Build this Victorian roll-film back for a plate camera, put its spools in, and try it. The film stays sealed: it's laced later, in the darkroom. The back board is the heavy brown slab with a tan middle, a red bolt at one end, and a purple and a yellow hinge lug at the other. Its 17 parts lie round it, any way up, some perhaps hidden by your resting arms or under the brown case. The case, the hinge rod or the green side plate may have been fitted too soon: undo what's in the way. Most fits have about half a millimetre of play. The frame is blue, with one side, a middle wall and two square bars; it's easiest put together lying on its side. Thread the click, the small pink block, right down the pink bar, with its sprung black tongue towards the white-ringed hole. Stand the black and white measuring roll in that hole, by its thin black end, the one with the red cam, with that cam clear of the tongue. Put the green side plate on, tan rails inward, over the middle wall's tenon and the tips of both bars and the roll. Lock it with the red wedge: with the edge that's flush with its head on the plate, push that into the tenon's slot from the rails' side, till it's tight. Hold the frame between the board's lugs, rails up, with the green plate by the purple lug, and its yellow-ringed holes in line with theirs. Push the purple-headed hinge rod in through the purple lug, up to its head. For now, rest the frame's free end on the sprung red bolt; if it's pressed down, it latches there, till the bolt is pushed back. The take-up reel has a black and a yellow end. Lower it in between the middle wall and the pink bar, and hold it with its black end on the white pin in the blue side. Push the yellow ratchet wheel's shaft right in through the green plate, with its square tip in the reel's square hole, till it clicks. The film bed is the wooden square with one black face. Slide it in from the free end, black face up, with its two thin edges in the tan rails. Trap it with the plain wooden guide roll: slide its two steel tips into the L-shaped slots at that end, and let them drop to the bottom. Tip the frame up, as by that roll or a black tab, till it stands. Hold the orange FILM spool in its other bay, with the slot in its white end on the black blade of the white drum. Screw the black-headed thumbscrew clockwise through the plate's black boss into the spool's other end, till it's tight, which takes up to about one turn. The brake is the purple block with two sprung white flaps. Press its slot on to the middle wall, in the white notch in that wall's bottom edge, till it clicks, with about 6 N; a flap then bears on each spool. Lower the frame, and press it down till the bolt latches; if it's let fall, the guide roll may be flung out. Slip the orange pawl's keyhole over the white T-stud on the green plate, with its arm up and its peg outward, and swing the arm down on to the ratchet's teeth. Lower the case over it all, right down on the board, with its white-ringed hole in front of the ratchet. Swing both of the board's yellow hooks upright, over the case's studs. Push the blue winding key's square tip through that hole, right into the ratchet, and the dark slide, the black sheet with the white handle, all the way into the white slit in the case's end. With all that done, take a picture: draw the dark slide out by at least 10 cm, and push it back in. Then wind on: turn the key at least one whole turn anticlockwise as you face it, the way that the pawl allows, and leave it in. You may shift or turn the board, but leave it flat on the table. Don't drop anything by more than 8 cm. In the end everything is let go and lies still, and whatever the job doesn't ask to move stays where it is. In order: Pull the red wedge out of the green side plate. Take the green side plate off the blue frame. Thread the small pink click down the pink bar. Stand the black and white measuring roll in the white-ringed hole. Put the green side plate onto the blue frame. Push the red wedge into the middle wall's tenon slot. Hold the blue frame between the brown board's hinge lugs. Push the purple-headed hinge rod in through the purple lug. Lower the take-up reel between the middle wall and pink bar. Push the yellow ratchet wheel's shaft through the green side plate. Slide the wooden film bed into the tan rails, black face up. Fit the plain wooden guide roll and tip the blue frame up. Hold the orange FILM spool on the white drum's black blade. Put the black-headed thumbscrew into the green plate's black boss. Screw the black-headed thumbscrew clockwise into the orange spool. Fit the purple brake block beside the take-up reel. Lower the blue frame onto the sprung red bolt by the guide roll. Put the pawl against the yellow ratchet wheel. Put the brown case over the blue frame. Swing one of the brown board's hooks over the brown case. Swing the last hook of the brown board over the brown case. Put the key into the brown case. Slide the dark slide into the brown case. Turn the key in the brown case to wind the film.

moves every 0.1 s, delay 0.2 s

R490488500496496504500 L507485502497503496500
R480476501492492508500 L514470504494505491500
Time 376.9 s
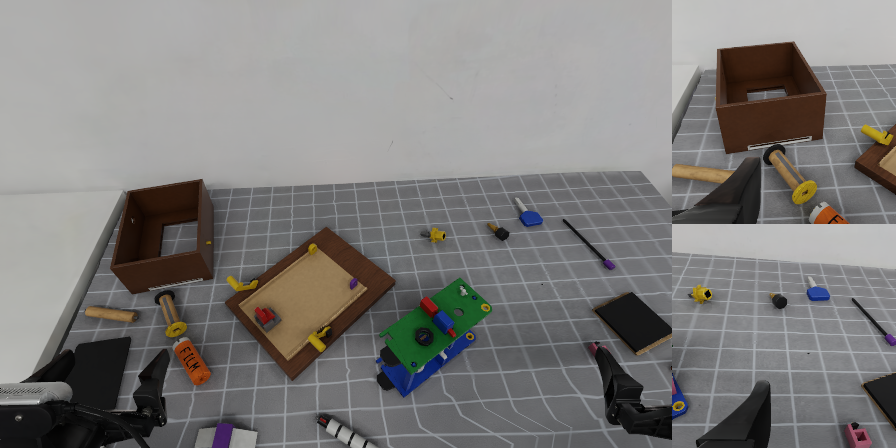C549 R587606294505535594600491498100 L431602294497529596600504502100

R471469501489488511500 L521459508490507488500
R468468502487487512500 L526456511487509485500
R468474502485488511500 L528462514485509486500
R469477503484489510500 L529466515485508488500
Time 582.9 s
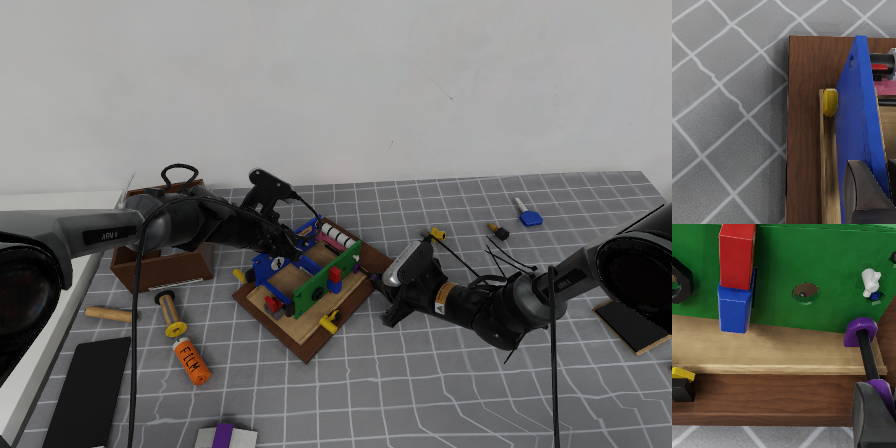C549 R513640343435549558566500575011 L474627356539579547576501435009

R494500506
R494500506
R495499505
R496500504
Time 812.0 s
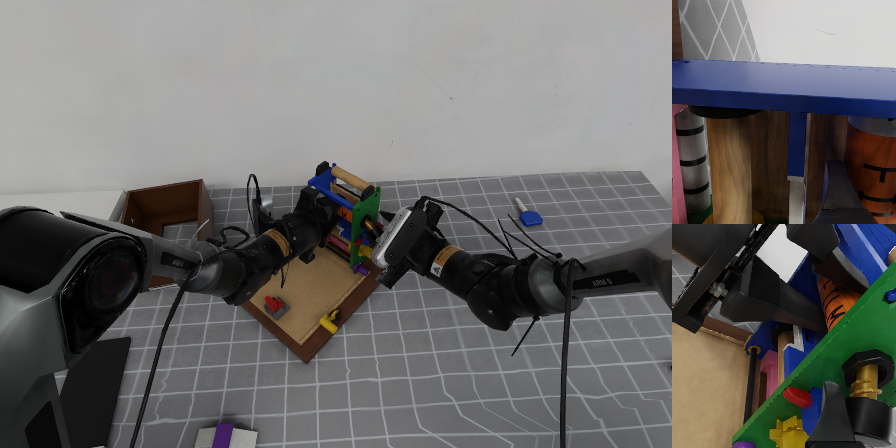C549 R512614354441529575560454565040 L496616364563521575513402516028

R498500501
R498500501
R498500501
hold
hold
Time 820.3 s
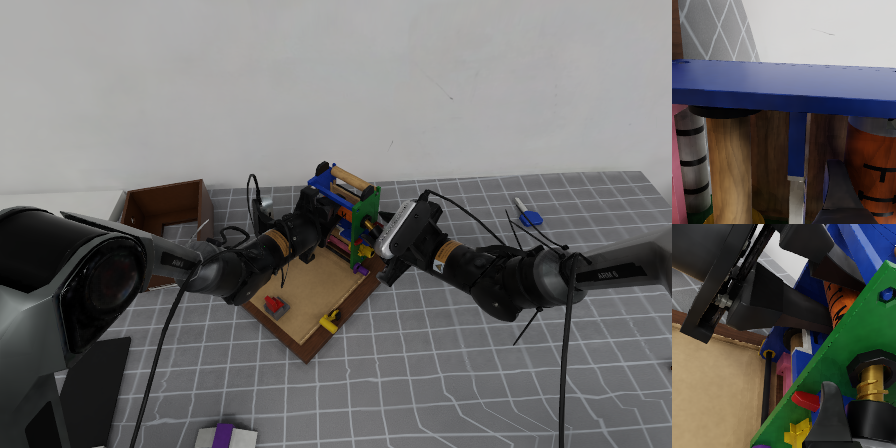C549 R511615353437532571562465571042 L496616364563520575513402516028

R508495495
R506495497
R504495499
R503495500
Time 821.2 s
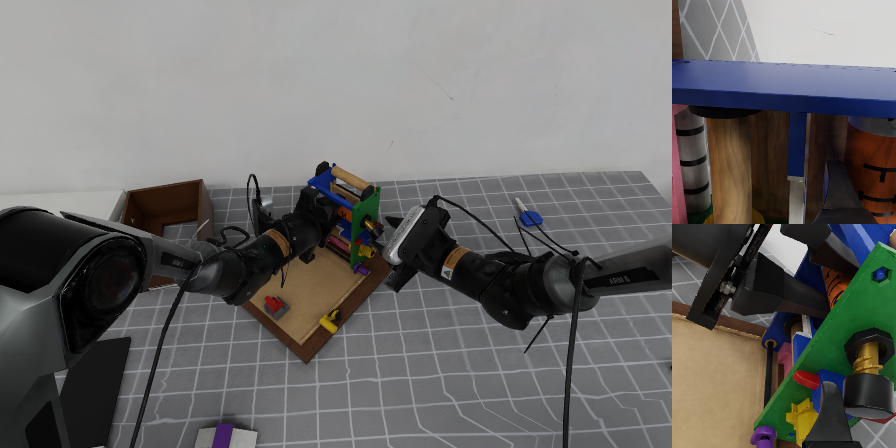C549 R514615351437532571562466570042 L496616364563520575513402516028

hold
hold
hold
hold
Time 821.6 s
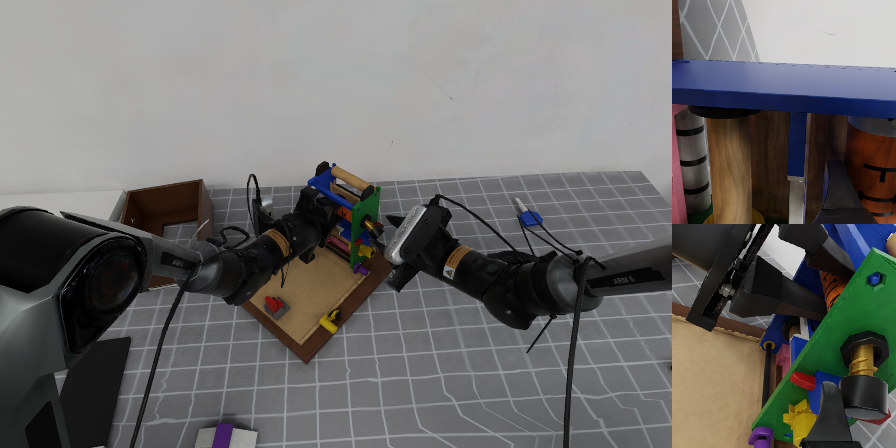C549 R514614351437531571562465570042 L496616364563520575513402516028

R499502500500504502500
R498503500501507503500
R497505501501510504500
R497508501501512504500
R498510501500513504500
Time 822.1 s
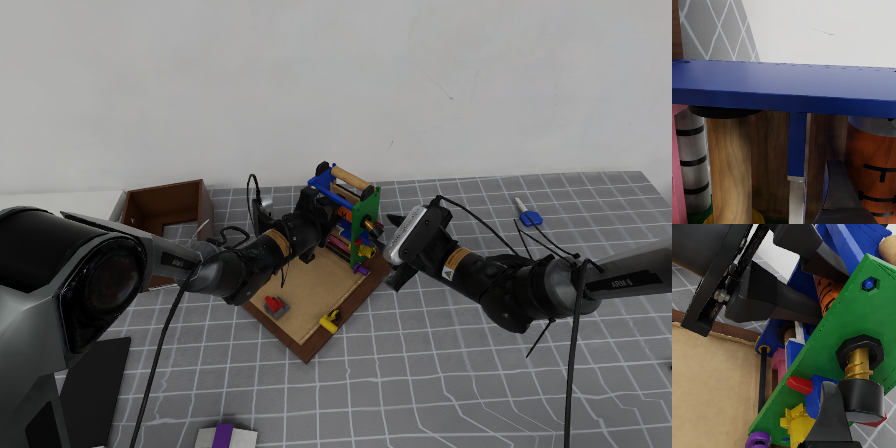C549 R514614351439529574565465567042 L496616364563520575513402516028

R499510501501513504500
R500508501500509503500
R500507501500505501500
R500506500
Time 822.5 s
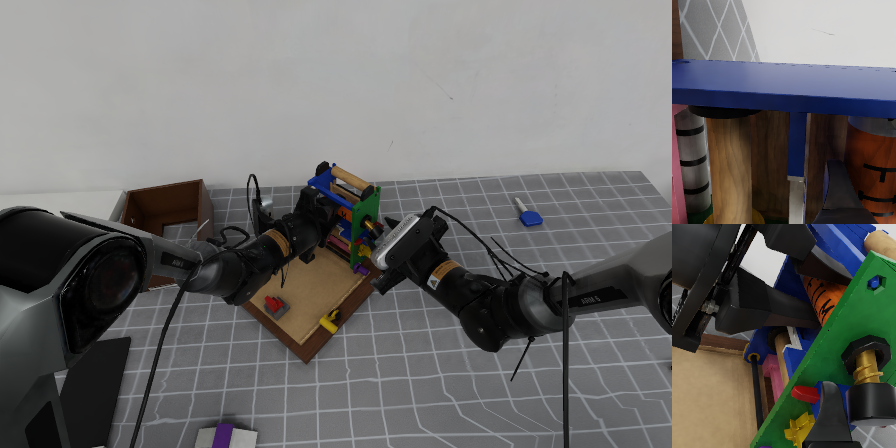C549 R513615351448525581575467558042 L496616364563520575513402516028

R499505500
R500505500
R500505500
R499504500
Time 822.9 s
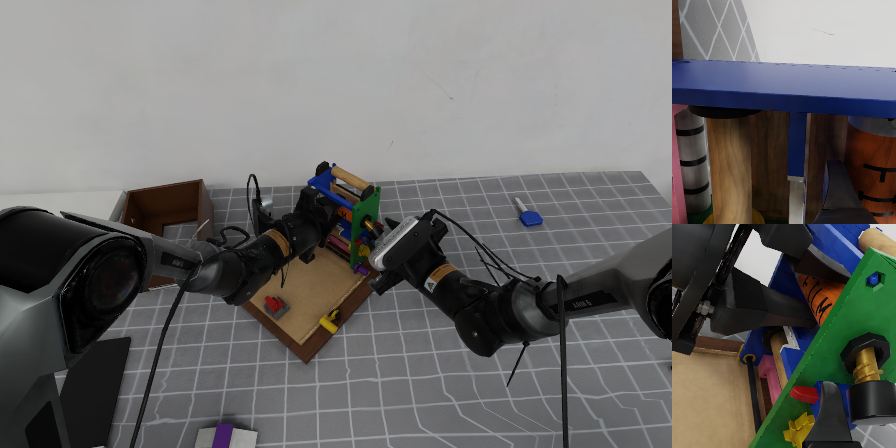C549 R513616351449524583576467556042 L496616364563520575513402516028

R499502500
hold
hold
R499499500500500500460
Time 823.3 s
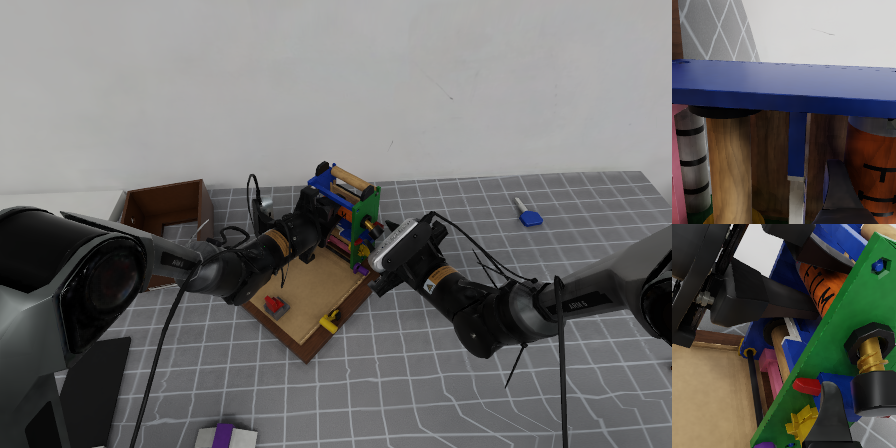C549 R513617351450525583576467556042 L496616364563520575513402516028

R499499500500500500460
R499499500500500500474
R500499500500500501479
R500499500500500500479
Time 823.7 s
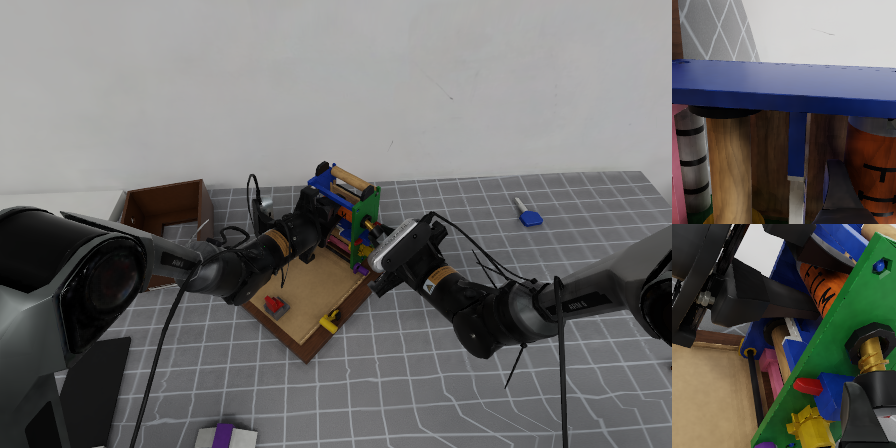C549 R513617351450525583576467556022 L496616364563521575513402516028

R500500500500500500479
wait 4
R500498500495498495490
R501497500491497490490
R501496500487496486490
R501496500486495484490
R502496500486494483490
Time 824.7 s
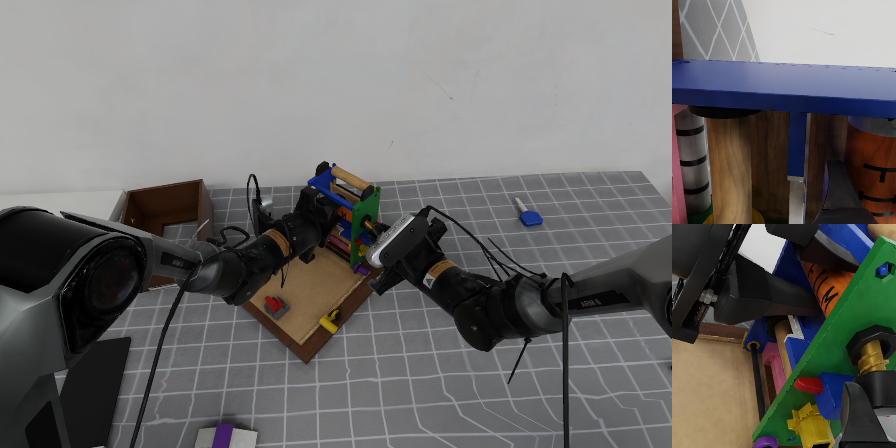C549 R513616351451533581574467559022 L496616364563520575513402516028

R503496499486494483490
R502497499496496483490
R502499498505498484490
R502499499513500484490
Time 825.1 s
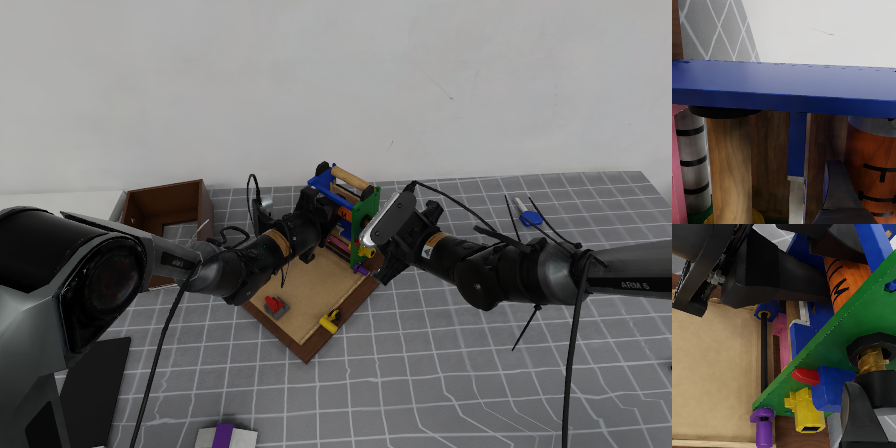C549 R513615352454552572564463568022 L496616364563521575513402516028

R502499499516500484490
R503500499518501484490
R503500499518501484490
R502500499518501484490
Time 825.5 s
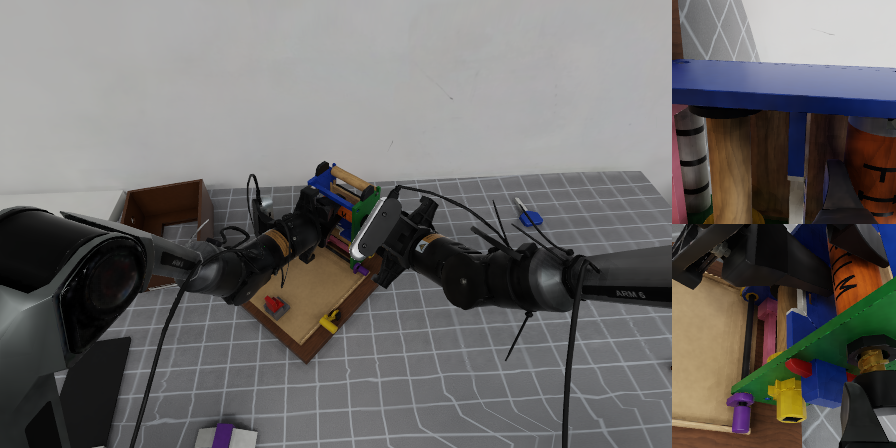C549 R513613352462550578555445562022 L496616364563521575513402516028

R502500499518501483490
R502501499518500483490
R502501499518500483490
R502501499518500484490
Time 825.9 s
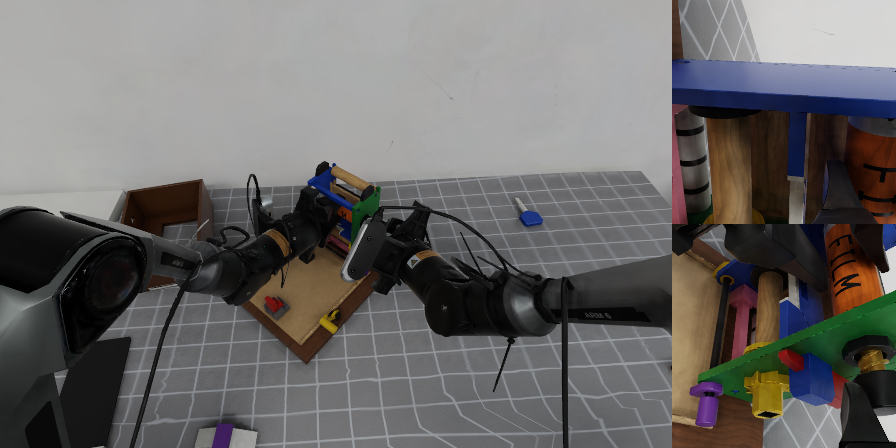C549 R513612352471539587544424548022 L496616364563521575513402516028

R502501498518500484490
R502500498512500489490
R502500498507501494490
R502501499502501498490
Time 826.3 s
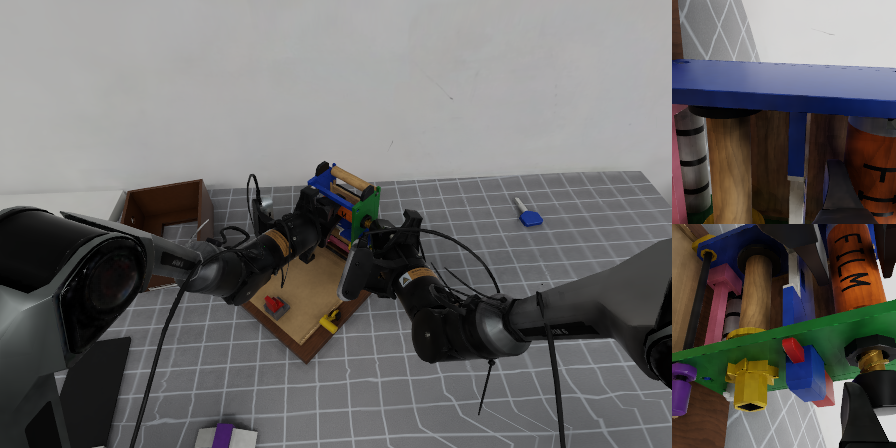C549 R513611351476525594529410532022 L496616364563521575513402516028

R502501499
R502501499
R502501499
hold
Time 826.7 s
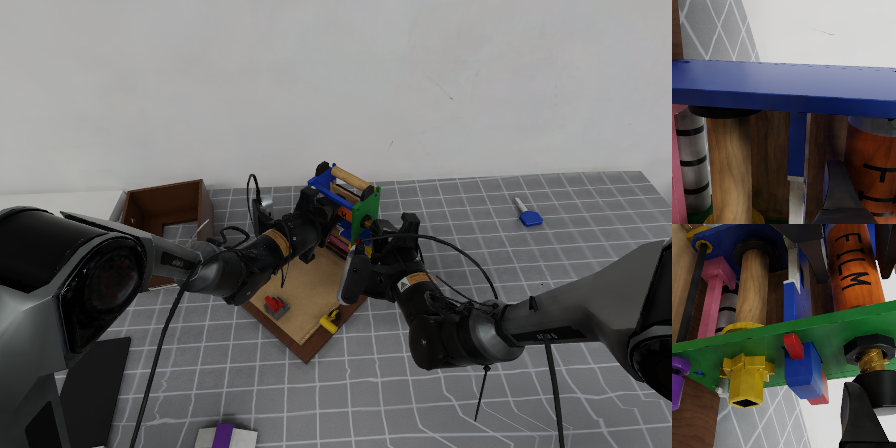C549 R513611351477523595526408528022 L496616364563521575513402516028

R501501499
R501501500
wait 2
R500501501
R500502501500499499490
R499501502
R498501502
R496501502
R495501503
R495501504
R495501504
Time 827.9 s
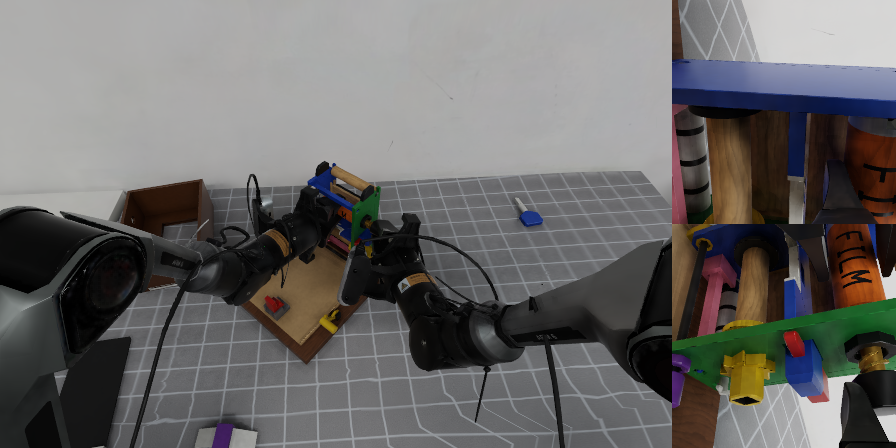C549 R513611351477522595526408528022 L496616364563521575513402516028

R495501504
R494501504
R493501504
R493501504
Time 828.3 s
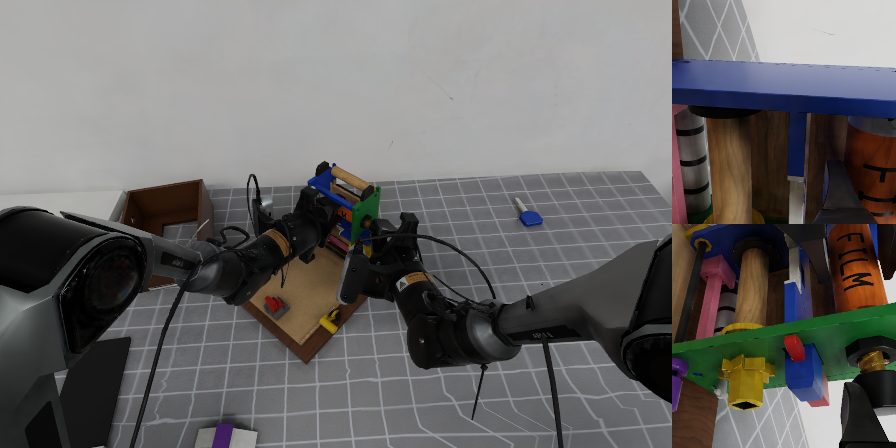C549 R513611352477522595525407528022 L496616364563521575513402516028

R500500500500500500490
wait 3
R498501501494500505490
R497501501488499510490
R496501501483499515490
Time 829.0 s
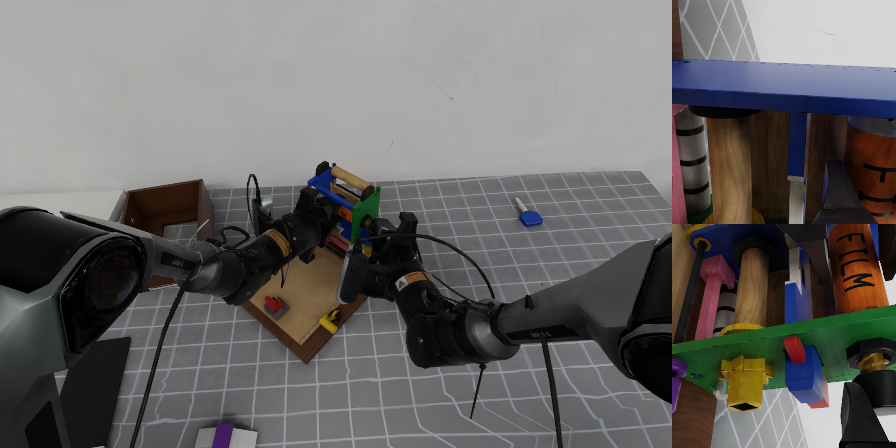C549 R513611352477522595525407528022 L496616364563520575513402516028

R496501502480499517490
R495501502480499518490
R495501502480499518490
R496501502481499517490
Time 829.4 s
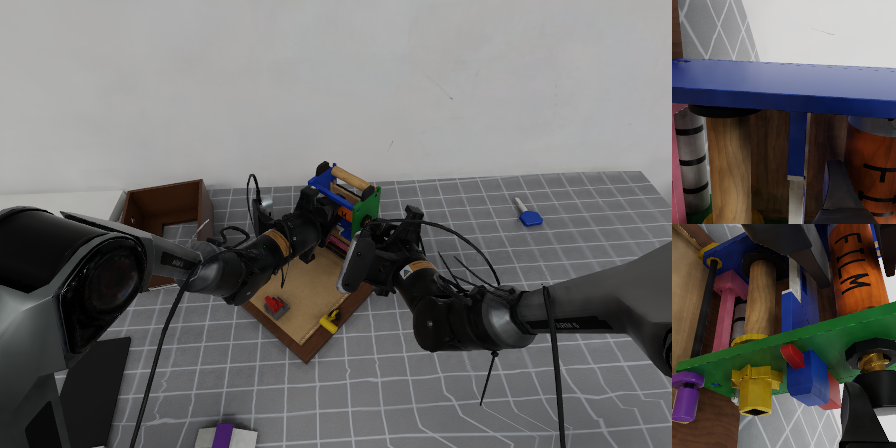C549 R513612352474534590538417542022 L496616364563520575513402516028

R496500502481498517490
R495500501481498516490
R496500501480498516490
R496500501481498516490
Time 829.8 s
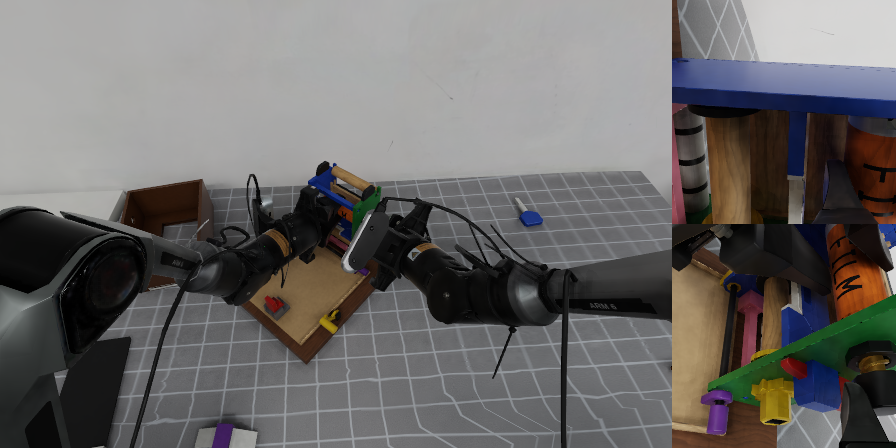C549 R513613352467546582552436557022 L496615364563520575512402516028

R495499501482498515490
R495499501485499513490
R496499501487499511490
R496499501489499509490
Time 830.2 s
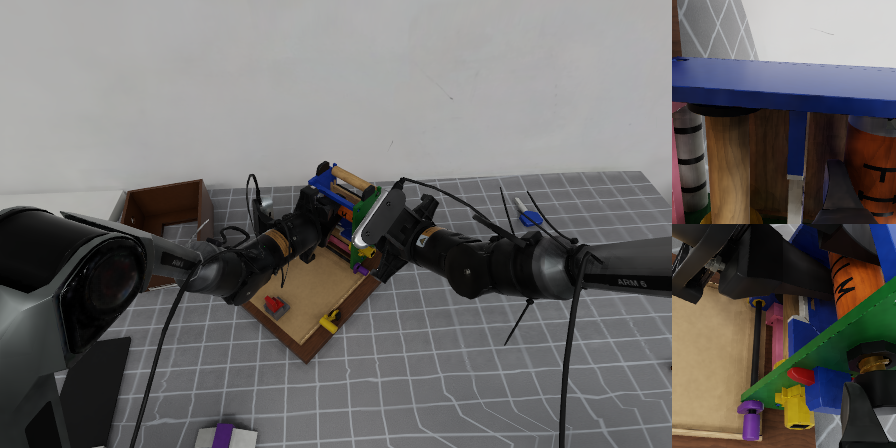C549 R513614352457555572561459568022 L496615364563520575512402516028

R496499501491498507490
R496499501492499506490
R497499501492499506490
R498499502492499507490
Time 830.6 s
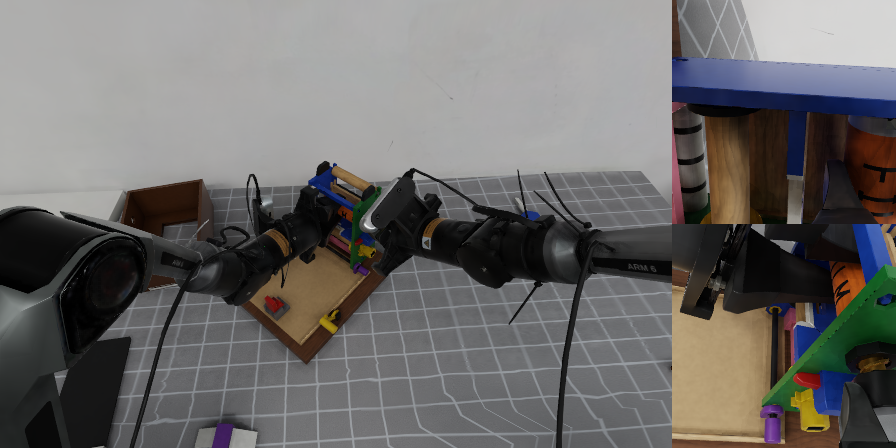C549 R513615352451559564564475572022 L496615364563520575512402516028

R498499502491499507490
R497499501490499509490
R497499501488499511490
R497499501485499513490
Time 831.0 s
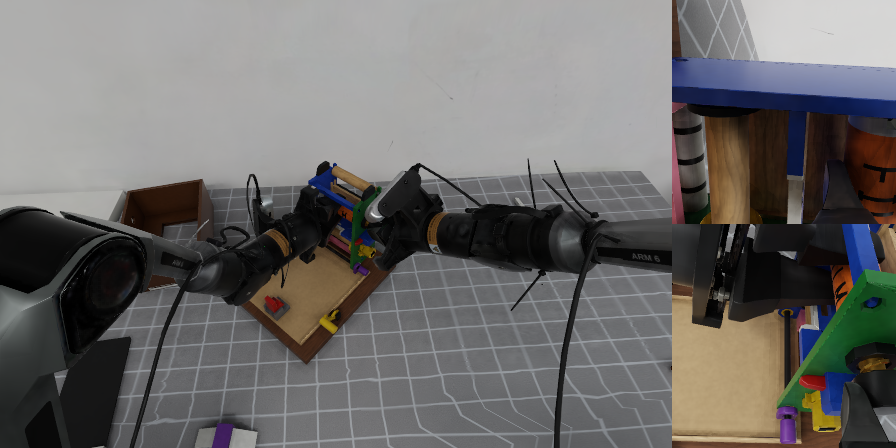C549 R513615352446561558566487574022 L496615364563520575512402516028

R497499501483499514490
R497499502482499515490
R497499501482500516490
R497498501482500516490
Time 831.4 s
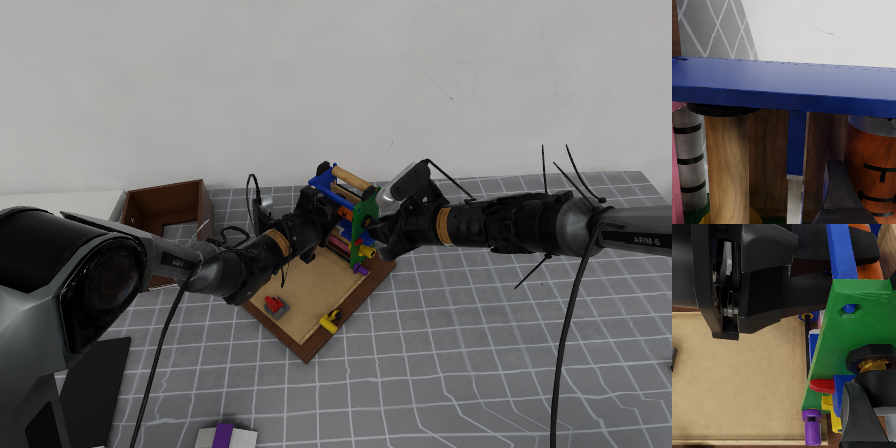C549 R512616352437561548566508575021 L496615364563520575512402516028

R497498502482500516490
R497498502482500516490
R497498502483499516490
R498498502482500516490
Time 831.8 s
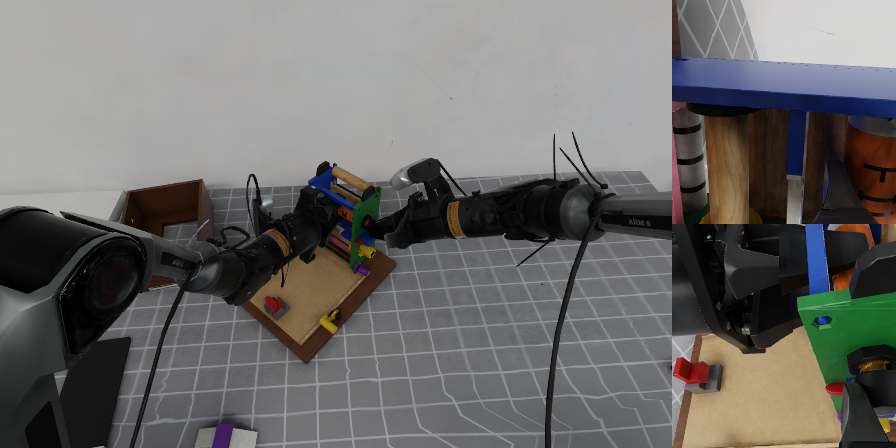C549 R511617351426558535562536570021 L496615364563520575512402516028

R498498502482500516490
R498498502482500515490
R498498502483500515490
R498498503483500515490
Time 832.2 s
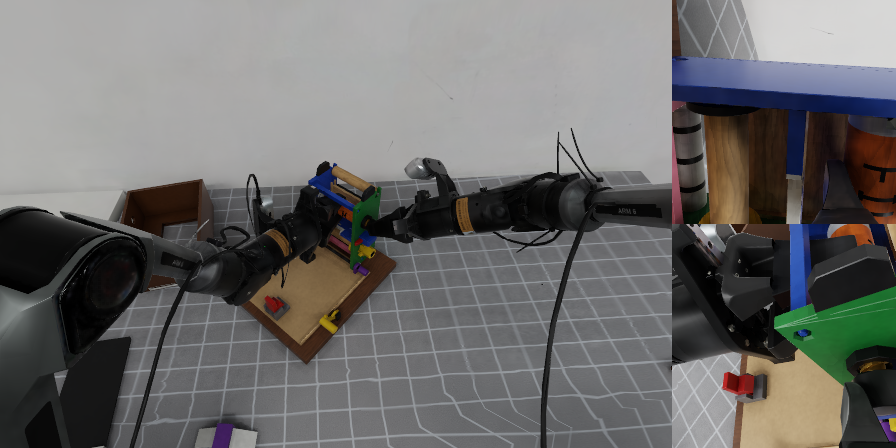C549 R511617351416549524553560560021 L496615364563520575512402516028

R498498503483500516490
R498498502483500516490
R499498503483500516490
R499499503488500511490
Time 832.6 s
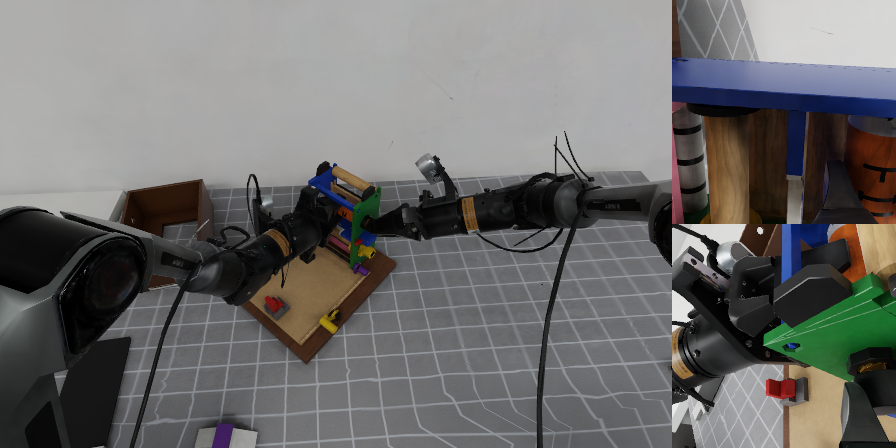C549 R510617350409538515541579546021 L496615364563520575512402516028

R499499503494500506490
R499499503
R499499503
R499499503
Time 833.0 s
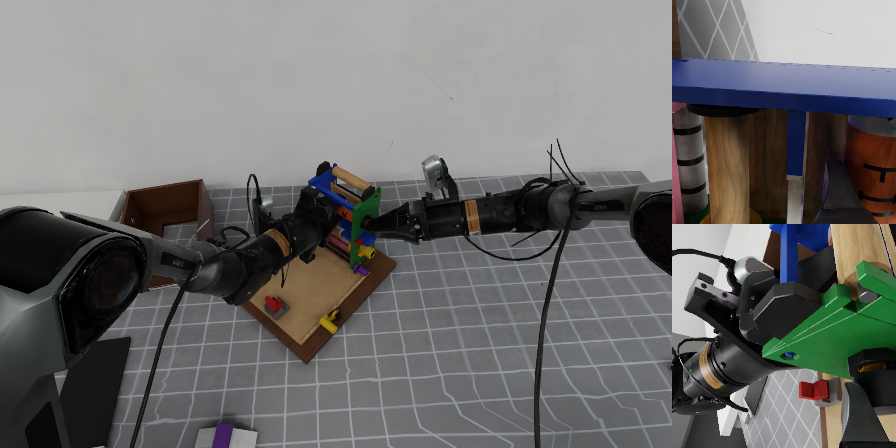C549 R510617350405529510531589534021 L496615364563520575513402516028

R499499503
R499499503
R500500503
R500500503
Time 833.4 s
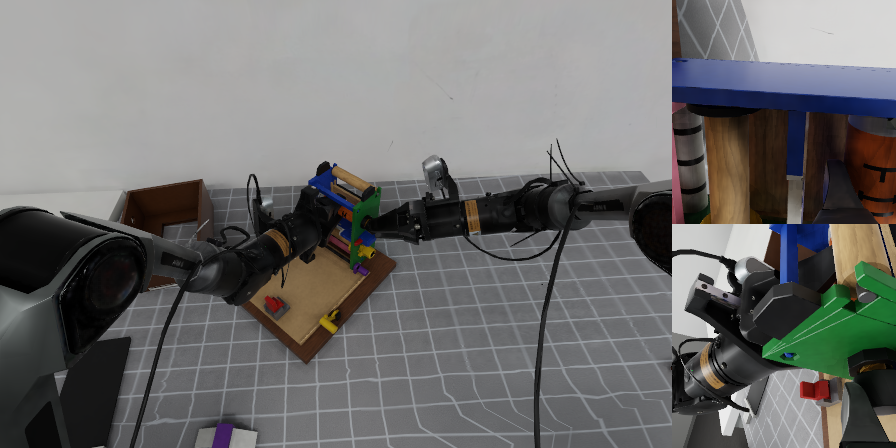C549 R510617350405529510531589534021 L496615364563520575513402516028

R500499503
R500500503
R500500503
R500499502
R500499501500500500490
R500499501500500500514
R500499501500500500511
R500500501500500500508
L500499500498500497490
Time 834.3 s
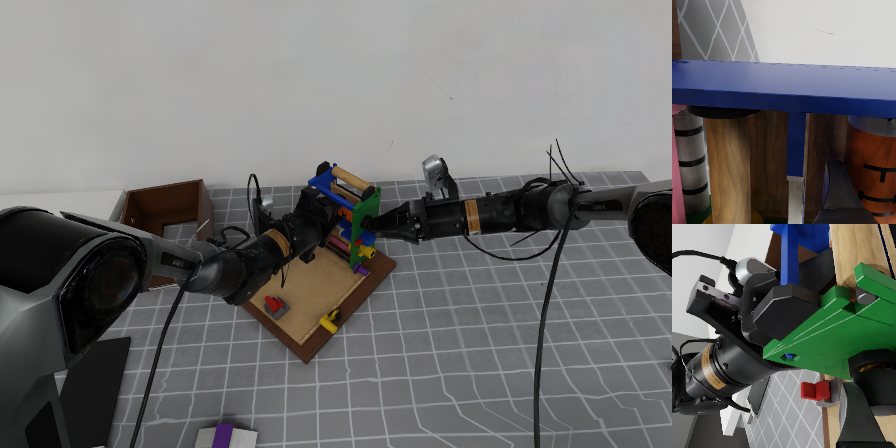C549 R509617350405528510530589534027 L496616364563521575514402515028

R500501498 L500499500498500497490
R500501498 L500499501498500497490
R501501499505500495500
R500501499511501490500
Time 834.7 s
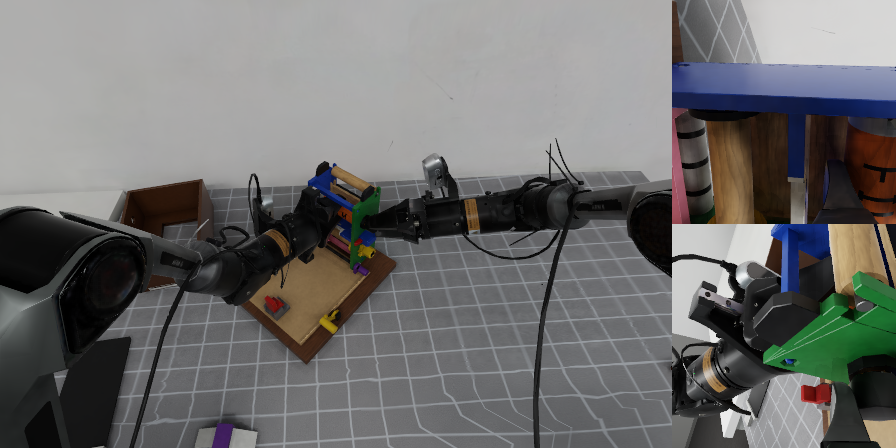C549 R509617350405528510530589534032 L496616364563521575515402515028

R500501499517501486500
R501501497520501484500
R501502497520501484500
R502503498520501483500
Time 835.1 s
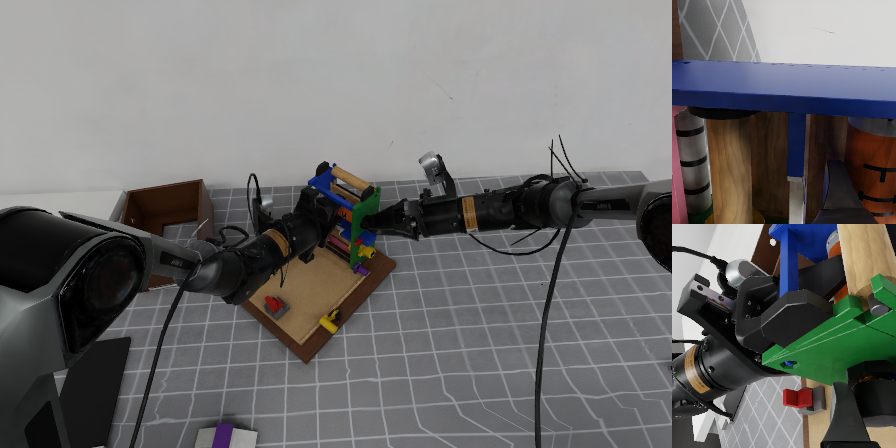C549 R509617351407534514537584541032 L496616364563521575514402515028

R502502499520501484500
R502501500520501484500
R502501500520501484500
R502500500519501485500
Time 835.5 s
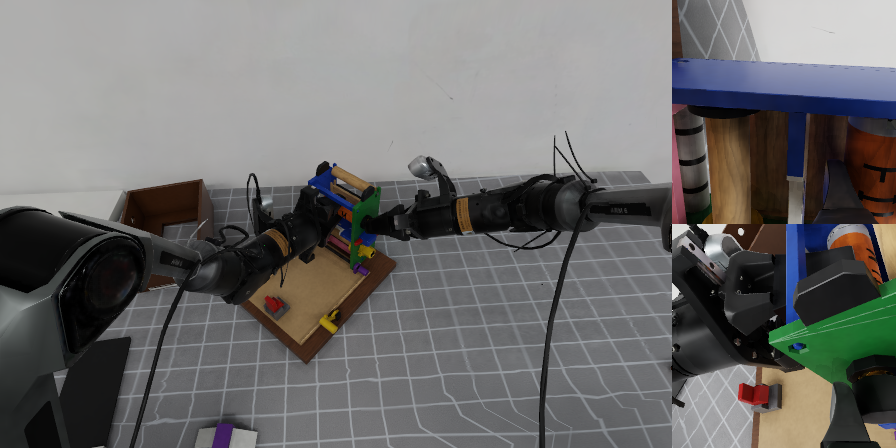C549 R510617351415547525552562559032 L496616364563521574513402516028

R503500500519501485500
R503500501520501485500
R503499501520502485500
R503499501520502485500
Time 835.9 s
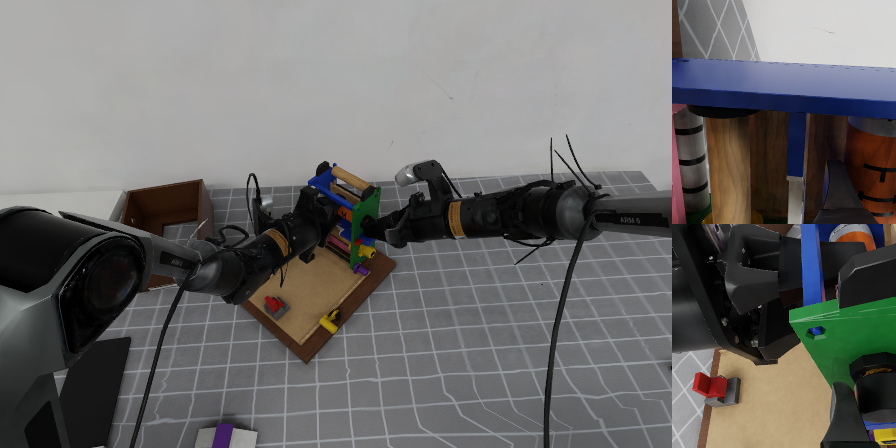C549 R510617352424554536560539569032 L496616364563521574513402516028

R503499501520501485500
R503499501520501485500
R503499501519501486500
R503498500517501487500
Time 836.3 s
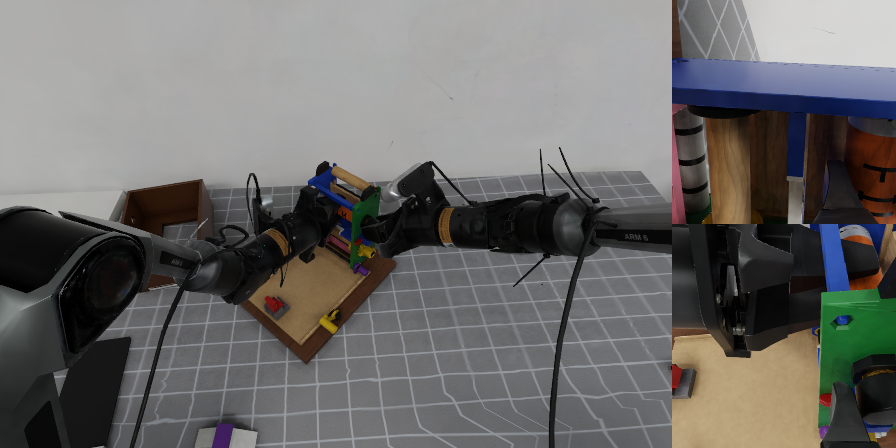C549 R510616353433556549565513575032 L496615364563521574513402516028

R503498500516501488500
R503498500515501488500
R503498500515500488500
R503498500515500488500
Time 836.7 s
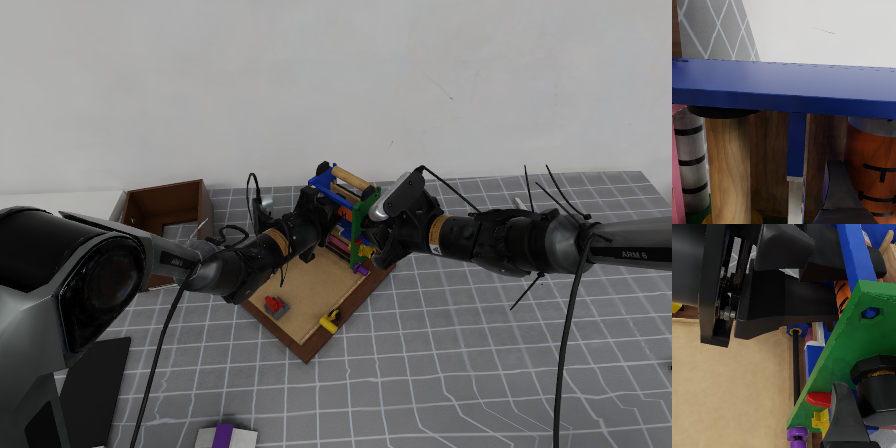C549 R511616353441554560566489575032 L496615364563521574513402516028

R503498500517500487500
R502496500519500487500
R502495501520500486500
R502495502520500485500
